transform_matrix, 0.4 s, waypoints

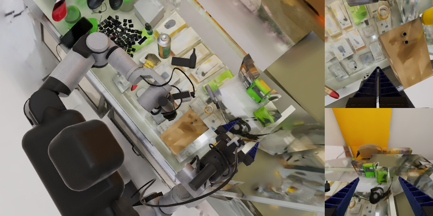R 538 -227 286, 96 13 -24, 13 -99 1, 103. L 384 23 86, 22 -18 -96, -30 -95 10, 7. Camera 213 -160 1379, 11 16 -98, 83 -56 0
right matrix: 0.235 0.133 0.963 0.538 0.044 -0.991 0.126 -0.227 0.971 0.013 -0.239 0.286; gripper: 0.103
left matrix: 0.927 -0.301 0.223 0.384 -0.265 -0.948 -0.176 0.023 0.264 0.104 -0.959 0.086; gripper: 0.007

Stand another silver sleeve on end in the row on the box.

left matrix: 0.815 -0.405 0.413 0.389 -0.298 -0.906 -0.301 -0.023 0.496 0.122 -0.860 0.098; gripper: 0.000
